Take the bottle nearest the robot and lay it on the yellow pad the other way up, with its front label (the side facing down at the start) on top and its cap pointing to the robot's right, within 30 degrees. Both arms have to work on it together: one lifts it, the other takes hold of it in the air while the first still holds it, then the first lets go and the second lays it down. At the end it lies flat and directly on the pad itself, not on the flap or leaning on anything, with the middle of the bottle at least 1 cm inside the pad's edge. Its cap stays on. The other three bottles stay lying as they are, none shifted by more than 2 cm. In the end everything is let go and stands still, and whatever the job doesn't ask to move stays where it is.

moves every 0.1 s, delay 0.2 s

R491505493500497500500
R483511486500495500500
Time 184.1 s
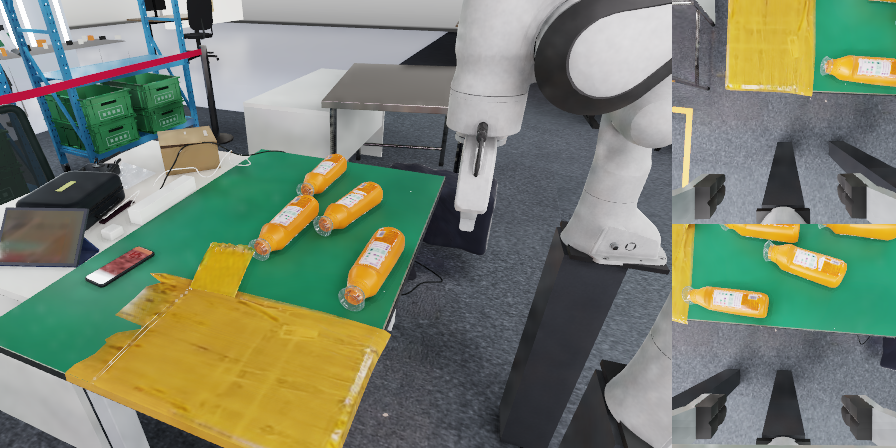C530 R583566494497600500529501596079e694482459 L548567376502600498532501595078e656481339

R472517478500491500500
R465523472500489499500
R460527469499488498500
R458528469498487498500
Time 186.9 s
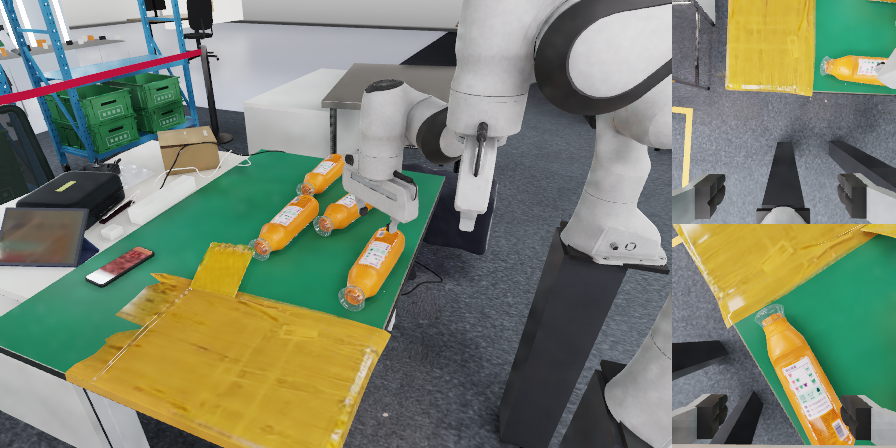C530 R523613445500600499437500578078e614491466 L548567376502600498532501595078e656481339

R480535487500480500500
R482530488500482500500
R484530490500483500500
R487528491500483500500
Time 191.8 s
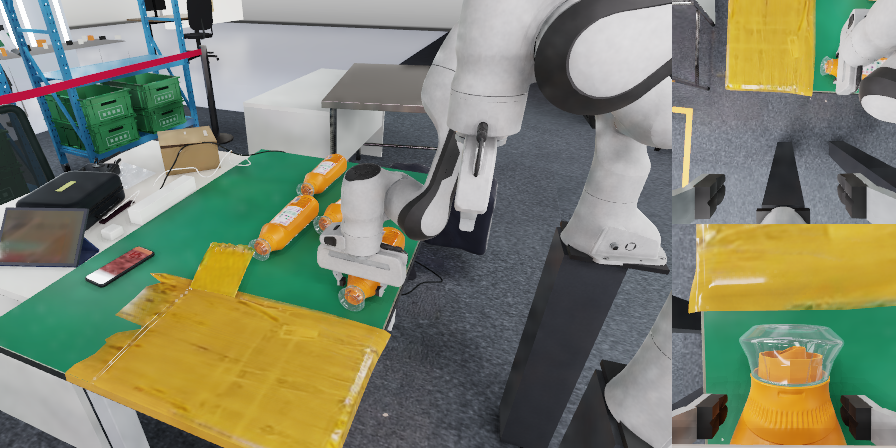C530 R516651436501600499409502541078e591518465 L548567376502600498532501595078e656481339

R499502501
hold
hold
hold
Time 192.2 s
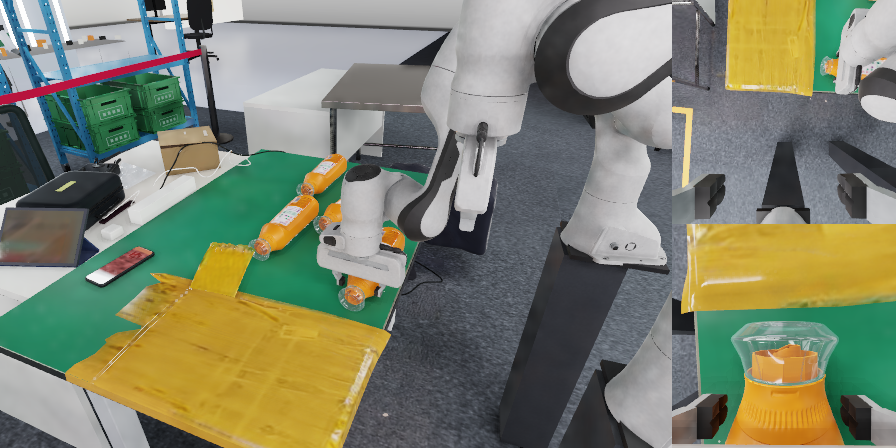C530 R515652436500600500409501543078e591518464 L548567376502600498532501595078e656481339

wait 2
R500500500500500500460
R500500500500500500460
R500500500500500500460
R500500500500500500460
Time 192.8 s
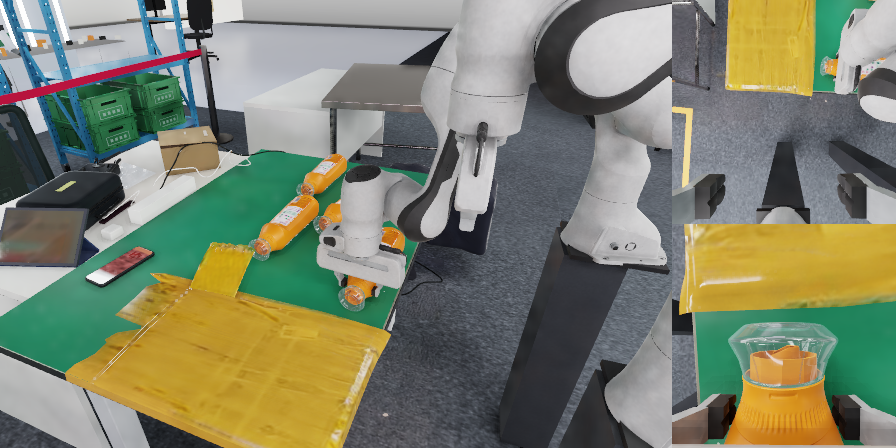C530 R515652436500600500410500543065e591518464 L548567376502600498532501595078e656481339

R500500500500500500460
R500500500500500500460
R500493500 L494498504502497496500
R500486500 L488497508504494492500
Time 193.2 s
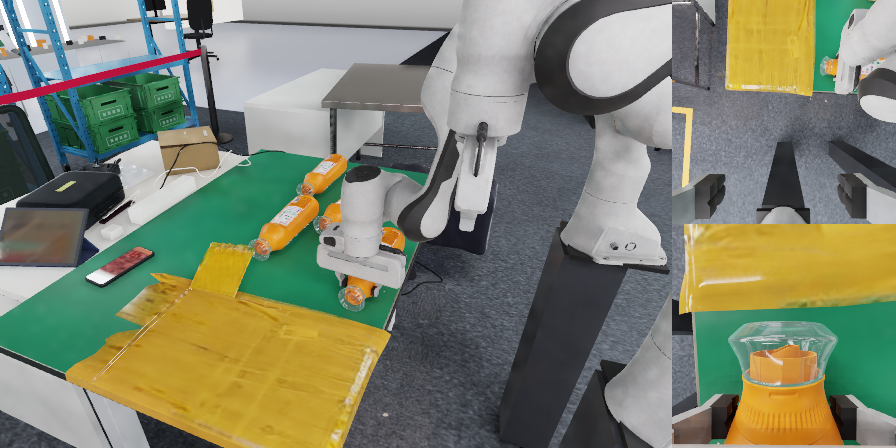C530 R515652436500600500410500543062e591518464 L548567376502600498532501595078e656481340

R500471500 L481495513507489487500
R501457501 L476495516508486483500
R504454501 L476497515507488483500
R509448502 L476498516506488483500
R514445503499500497490 L477498517506488483500
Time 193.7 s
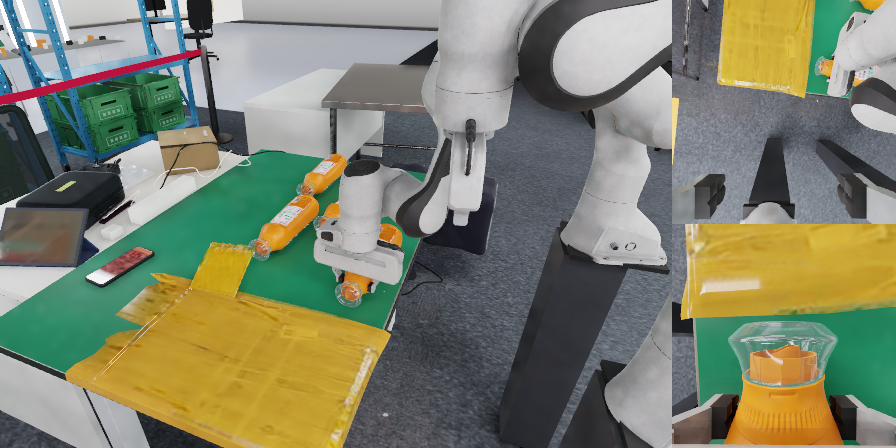C530 R513647436498600500410498543062e592516464 L545565379509599505523493597078e650479341

R516443504498500497490 L478497518506488482500
R518441504493500499490 L478496519507488482500
R519440504488499501490 L477496520507487481500
R520445505486499502490 L479496519507488482500
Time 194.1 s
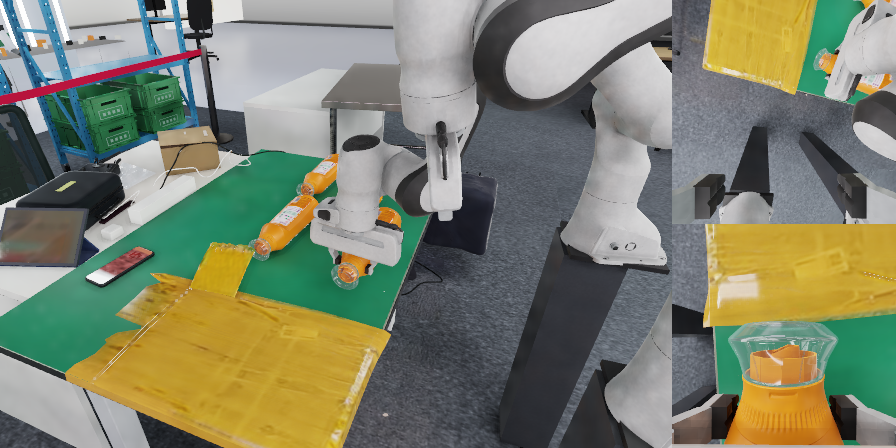C530 R511634436496600500410497543062e597508466 L540564382522597513511484598078e638476344

R520445507483498504490 L478496521507487482500
R520446508481497506490 L478496522508487481500
R520454506484497506490 L481496520507489483500
R520454507483496507490 L480496522508488482500
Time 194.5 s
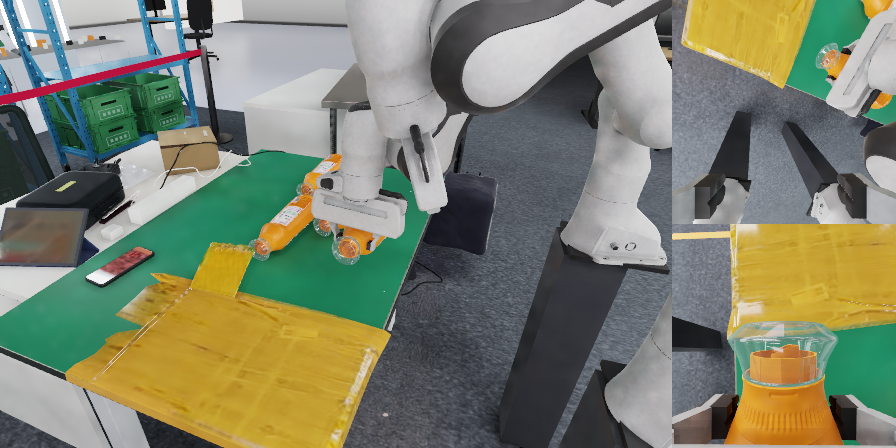C530 R512619436493599486410500544062e604499472 L535563387533591524496476597078e627475347

R521453506482496509490 L480495524508486480500
R520463504485496507490 L483495519507489484500
R520462507485496508490 L482496521507488482500
R520461507483495509490 L482495523508487481500
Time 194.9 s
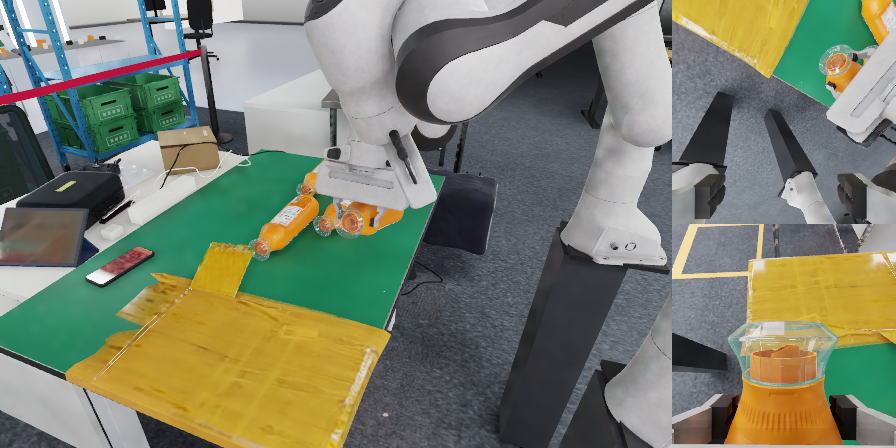C530 R513606438486593468410501543062e612493480 L531562393543583536480470593078e618475350

R520458506480495510490 L481494527510485478500
R520458508479495511490 L480494528510484477500
R521461508478495511490 L480495529511484476500
R522464506478494510490 L481495529511484476500
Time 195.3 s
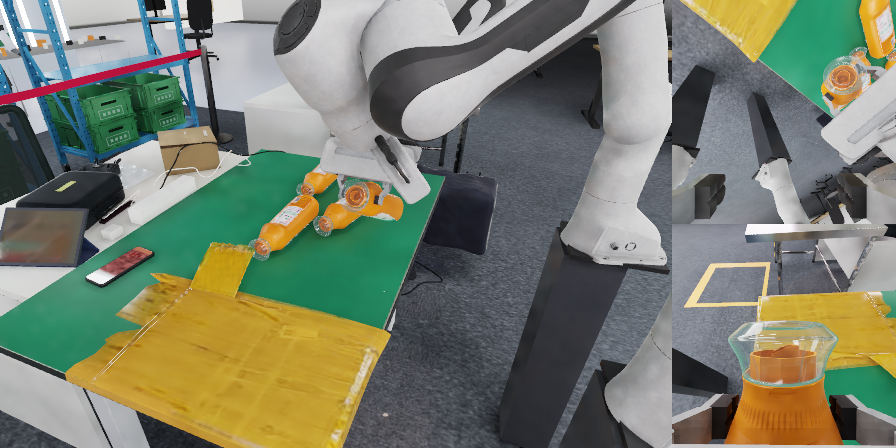C530 R514594439478584450409501542062e620490488 L527560400550571549463466586078e609476352

R521467504477494510490 L483495529511483477500
R519470502476494510490 L484494529511483477500
R517472499474494511490 L486494529511484477500
R516473498473494511490 L488493529511484477500
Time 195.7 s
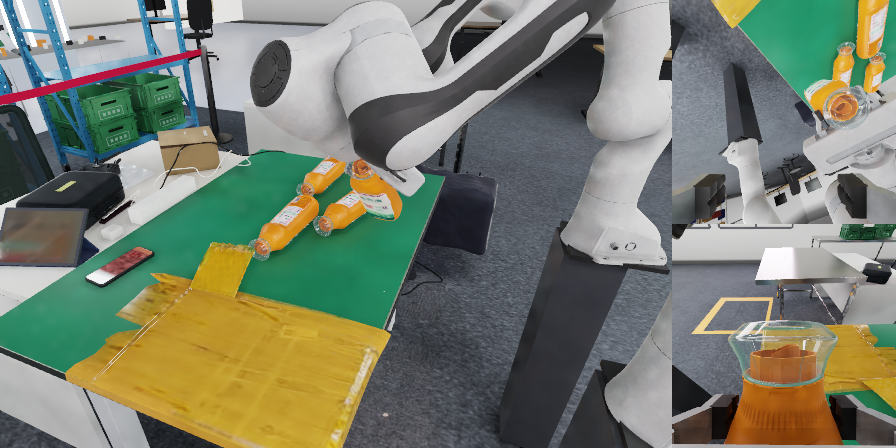C530 R517582443471569433408501540062e628488497 L524559409553554565442468574078e601479354

R515473497471494512490 L490494530511484477500
R514472496470494512490 L491494530512484477500
R513472495470494512490 L495496532512484477500
R512472494470495512490 L498497531512484477500
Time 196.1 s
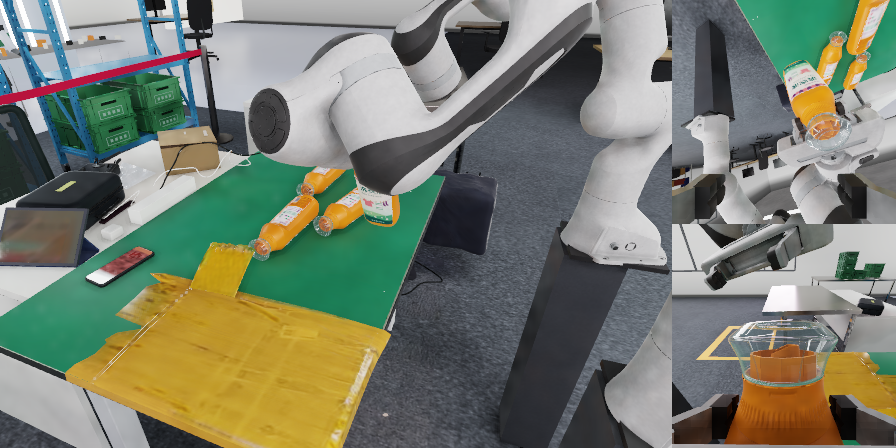C530 R519575446469550419407501537062e633492509 L520558418550535579424474559078e596480356

R511477493476496510490 L501498523509489482500
R510478492479496509490 L502499520507490485500
R510479491481496509490 L502498517506491487500
R509479491483497508490 L501498517506491487500
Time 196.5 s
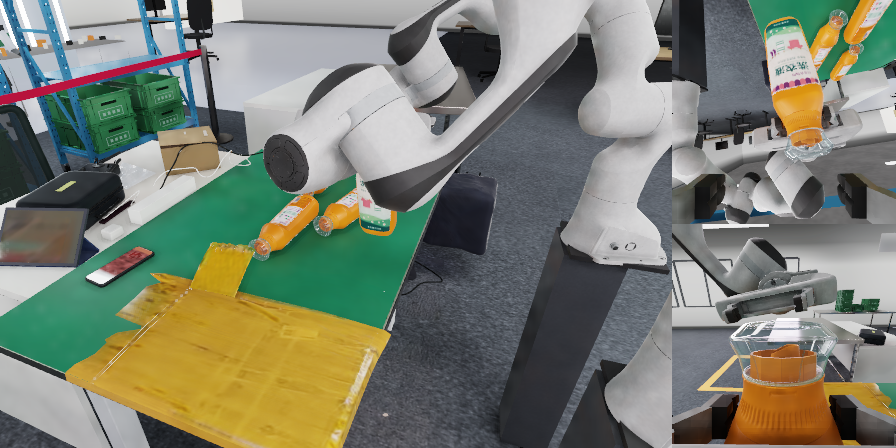C530 R520570447468528409406502534062e636501523 L519557426543518589412485546078e594481357

R508480492485498508490 L502499516505492489500
R507481493487498507490 L502501515504493490500
R507481494488498507490 L501502514504493492500
R506482494490498506490 L501502511503494493500
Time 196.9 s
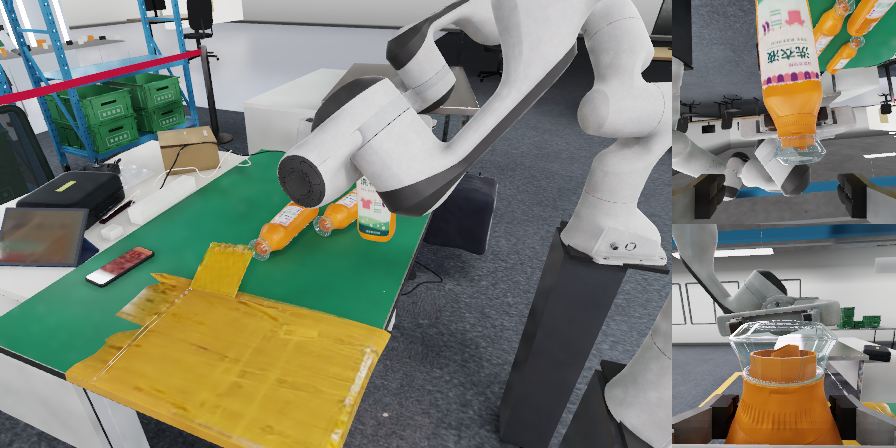C530 R521568446469515406405503532062e636508529 L520556430538508592408492538078e594482358

R506483495490498506490 L501502511502494494500
R506483495491499506490 L501502511502495494500
R506484495491499506490 L501501510502495495500
R506485495492499505490 L501501508501496495500
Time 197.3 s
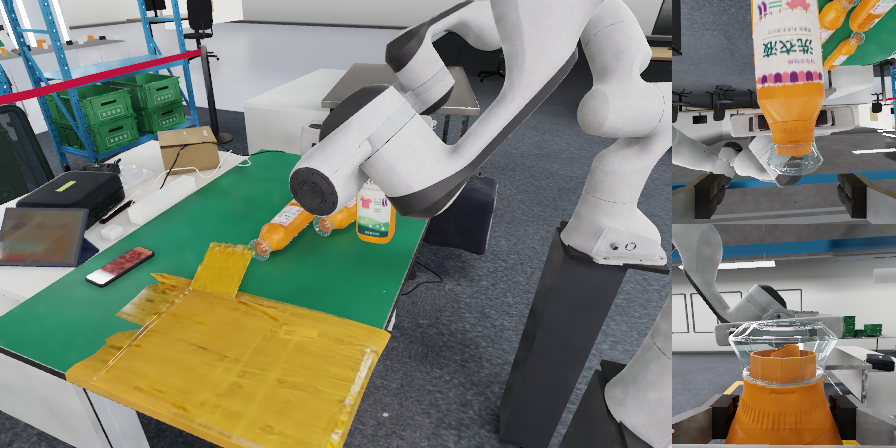C530 R521566446469509405405503531062e636511531 L520556433534503594406496534078e594482358

R506486495493499505490 L501501506500497496500
R505487495495499505490 L500501504500498497500
R505487495496499505490 L500501504
R505488495496499504490 L500501504
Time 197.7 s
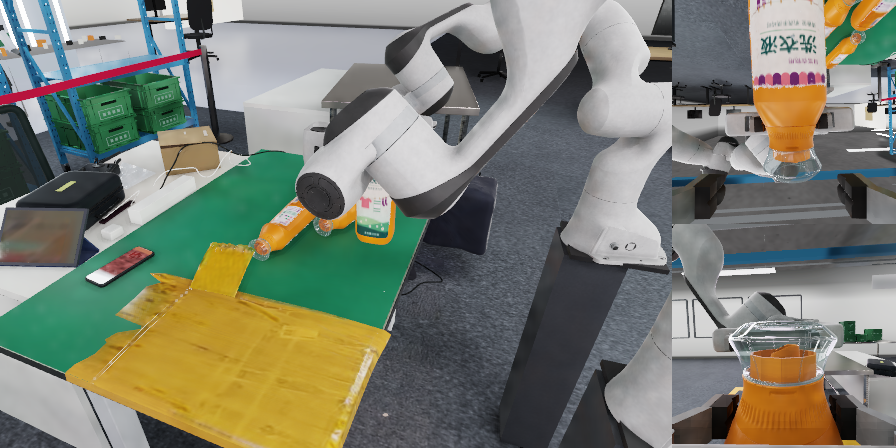C530 R521566446469505405405503531062e636513533 L520556434532501595405499532078e594482358

R505490496497499503490 L501501503
R504493498 L501501502
R504497499
R504500499
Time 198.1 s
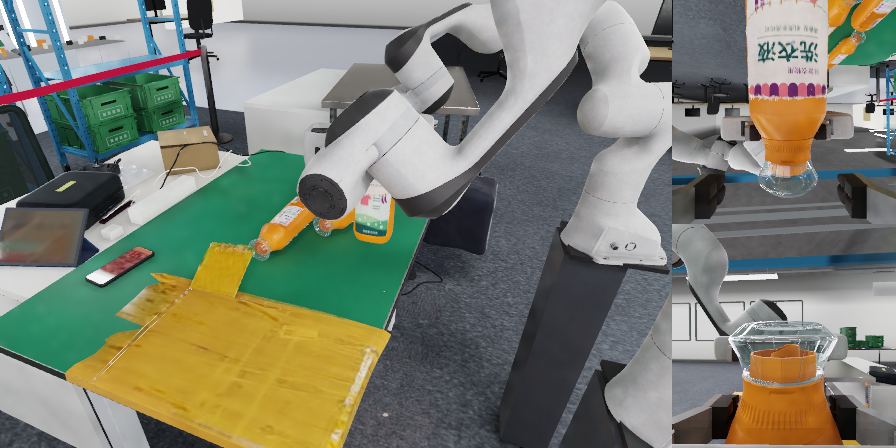C530 R522563445470501405405501530062e637513533 L520556435530500595405500530078e594482359

R503502499
R503502499
R501502499
hold
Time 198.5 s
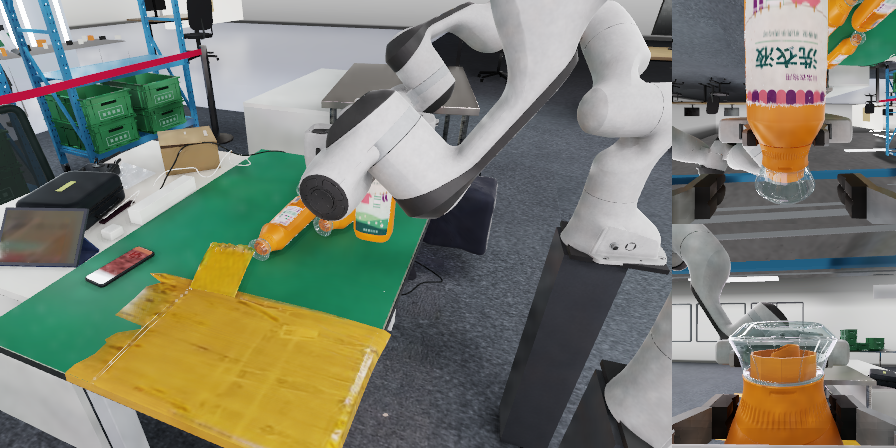C530 R523562445470500404404500530062e637513533 L520556435530500595405500530078e594482359

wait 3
L503499509
L505499517
L505500517
L506500519
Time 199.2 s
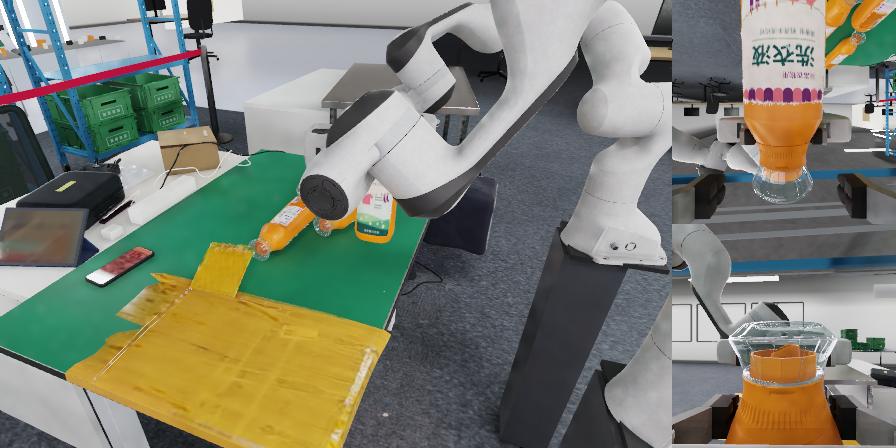C530 R523562445471500404404501529062e637513533 L520556436530500595405500530078e594482359

L506500518
L505500517
L504500514
L503500512
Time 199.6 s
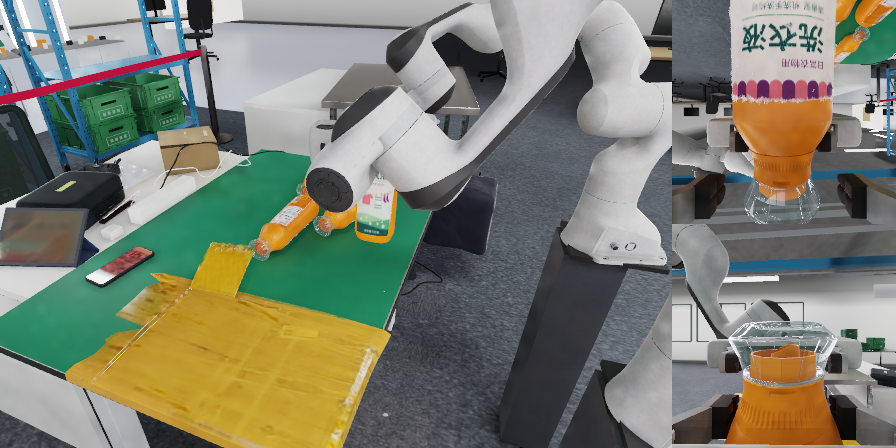C530 R523562445471500404404501529062e637513533 L522556442530500595405500530078e594482360

L503500510
L502500510
L502500509
L502500508
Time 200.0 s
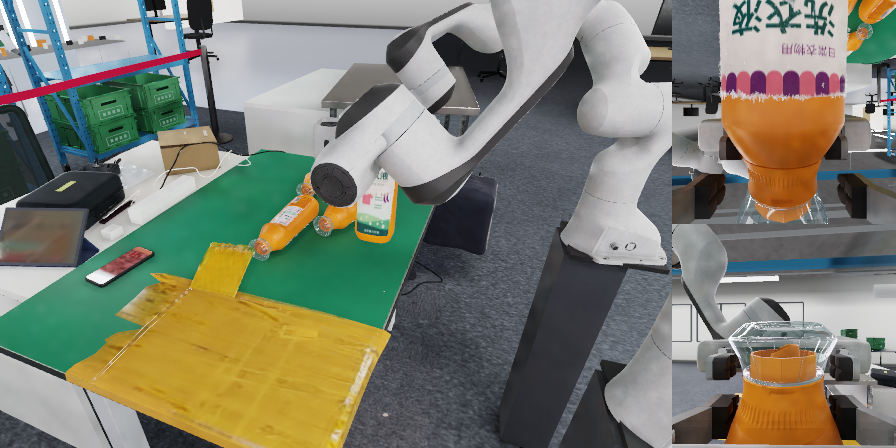C530 R523562445471500404404501529062e637513533 L523556445530500595405500530078e595482361

L501500508
L501500506
L500500505
L500500504
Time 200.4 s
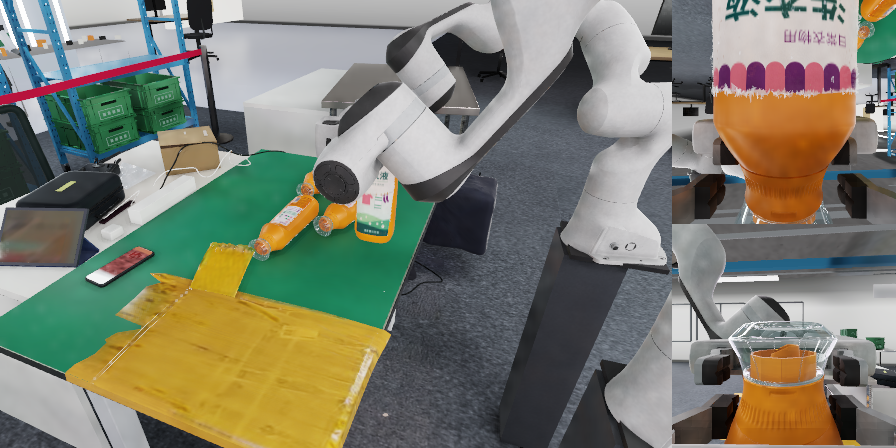C530 R523562445470500405405501530062e637513533 L524556447530500595405500530078e595482362

L499500503
L499499502500499500460
L499499502500499500460
L500500502500500500460
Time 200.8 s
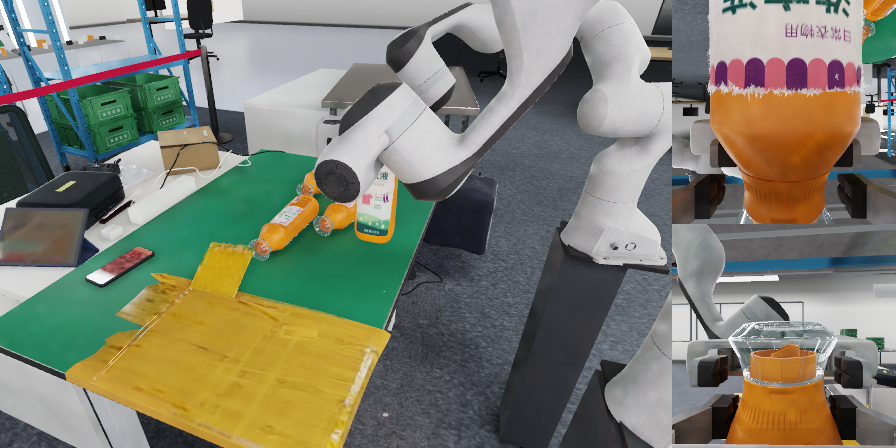C530 R523562445470500405405501530062e637513533 L524556448530500595405501530071e595482362

L501499502500500500460
L501499501500500500460
L501499501500500500460
L501499501500500500460
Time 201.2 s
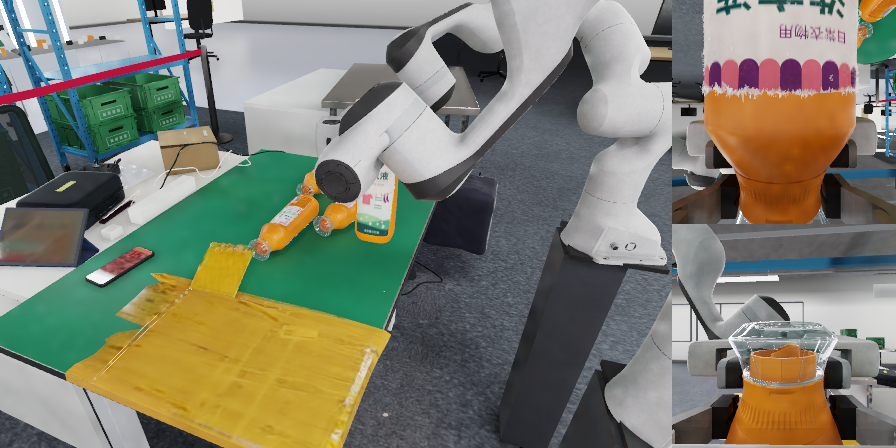C530 R523562445470500404404501530062e637513533 L524557448529500596404501529050e595482362

L501499501
L501499501
L501499501
L501499501
L501499501
L501499501
L501499501
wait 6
R500500500500500500518
R500500500500500500518
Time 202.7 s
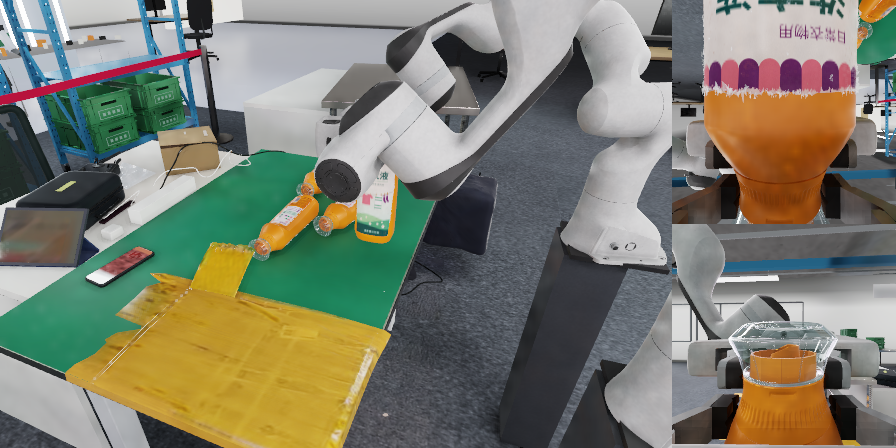C530 R523562445470500405405501530062e637513533 L524557448529500596404500529049e595481362

R500500500500500500517
R502501497500499500505
R504501495
R504502496
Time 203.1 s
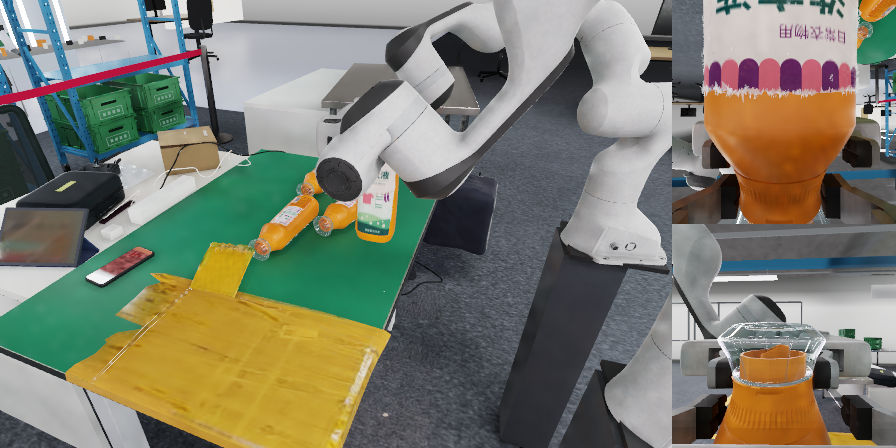C530 R522562446469500405405500531079e637513533 L524556448529500596404501529049e595481362

R504502496
R506501507
R508501519 L498502496
R512501534 L496503493496500502490
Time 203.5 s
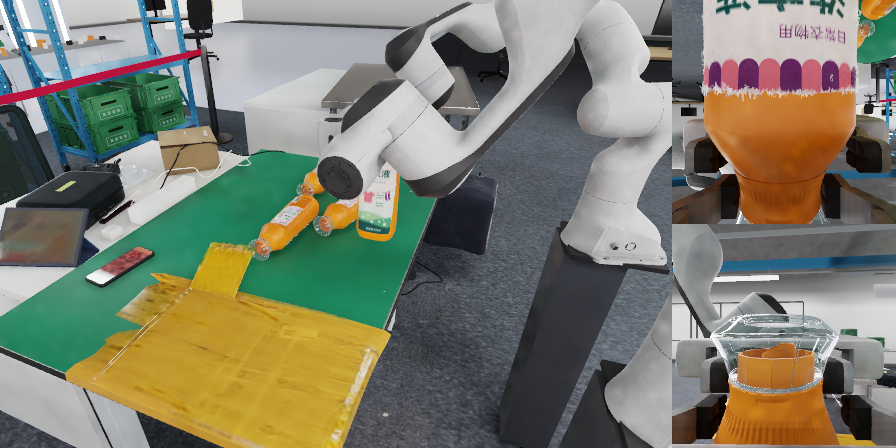C530 R522562444470500404404500530079e637513533 L525556449529500596404501529049e596481362

R517500547 L495505489492500503490
R519500554 L492510483484501506490
R521499555 L489514477478501508490
R520500546 L484518472474501509490
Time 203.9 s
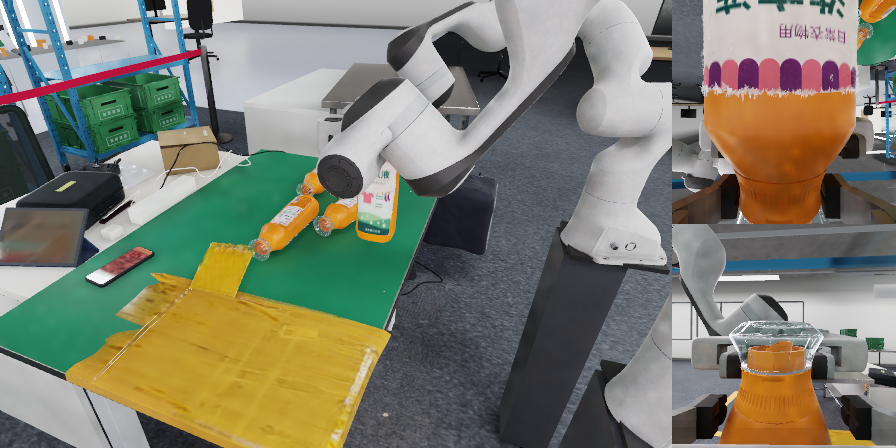C530 R524562451470501405405499530079e640512534 L524557449529503596404501529049e596481362

R518500537 L481521471473501510490
R514500526 L477525471473501510490
R512500519 L475530471473501510490
R509500514 L473535472473501510490
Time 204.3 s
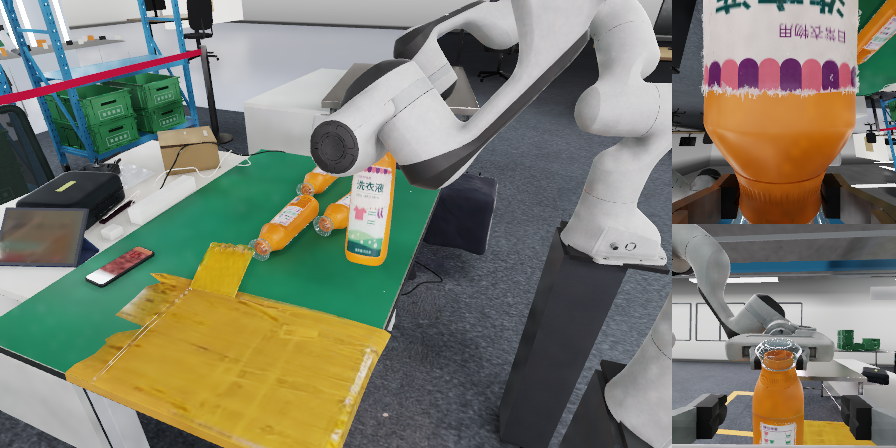C530 R527562464469500405405499531079e648511535 L522562442529528592405500530049e599480360

R508499511 L472539472473501510490
R507499510 L477530480480501507490
R507499509 L475533482481501506490
R507499509 L473538481479501507490
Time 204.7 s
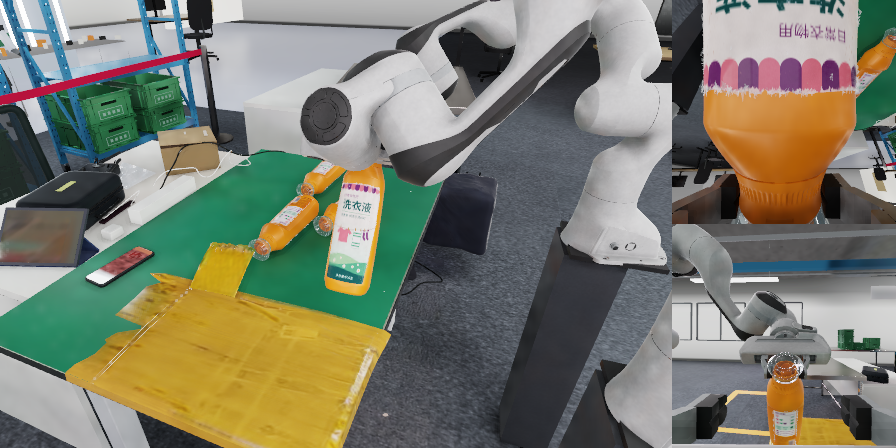C530 R528563466470500405405500530079e649511535 L517571434525552582405499530049e600479360

R506499509 L474535483481501506490
R506499509 L473539482481501506490
R505499508 L471542481480501506490
R504499505 L473540482481501506490
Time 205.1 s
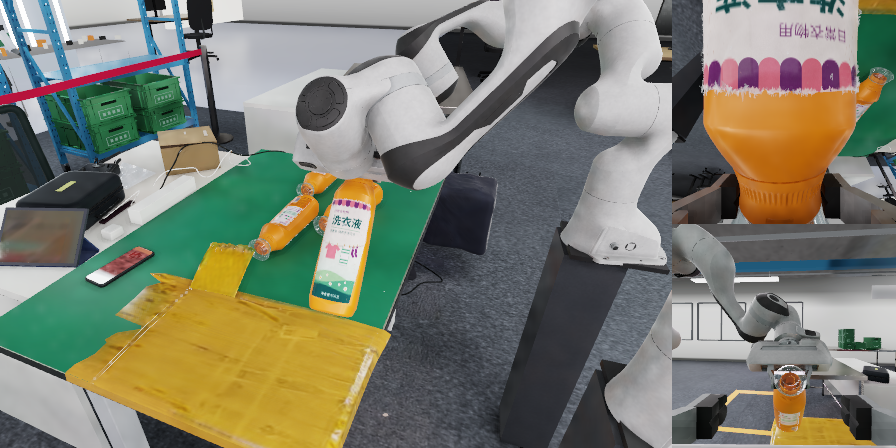C530 R529562466470501405405500530079e650510535 L513579429522567571405499530049e598480361

R502500502 L472543482481502506490
L471546483480502507490
R500501497 L472544483481502506490
R500500498 L472547484481501506490
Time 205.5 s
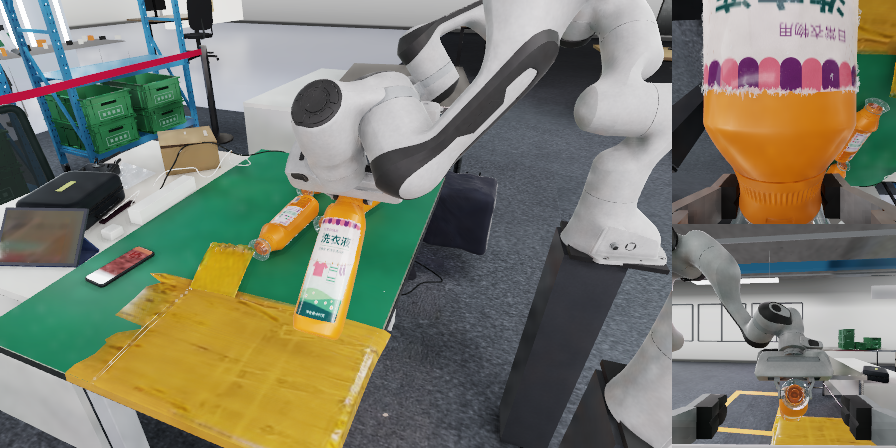C530 R530562469470500405405500530079e651510535 L509589424518579559405499531049e594482364

L472549484480501507490
L472549484481501507490
L473551485480501507490
L474553485480502507490
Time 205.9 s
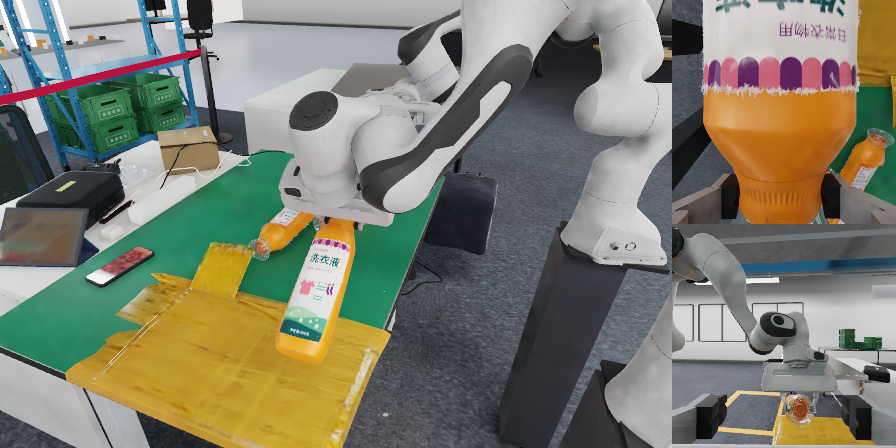C530 R530562468471500404404501529079e651510535 L505600420514589544405500531049e589486368

L474553486480502507490
L475555487480502507490
L475556488480501507490
L476557488480501507490
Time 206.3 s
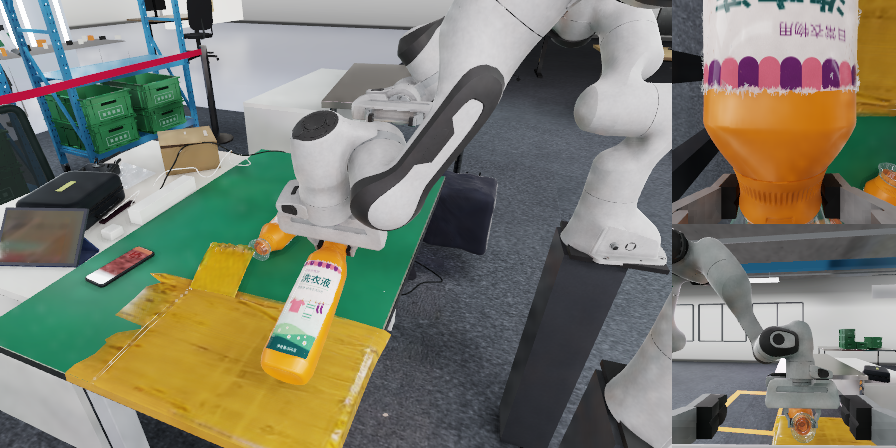C530 R530562468471500404404501529079e651510535 L501613417509596528405500532049e583491374

L479543491485501506490
L480544491486502506490
L480543491486502506490
L480541491486502506490
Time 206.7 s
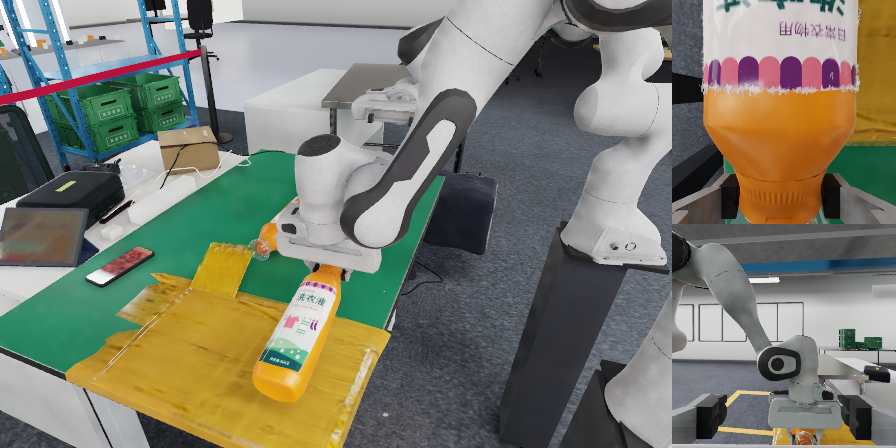C530 R530562468471500404404501529079e651510535 L499627415505599513405501532049e578498381

L482540492489502504490
L483537494493502503490
L484533494495502503490
L484526493496501503490
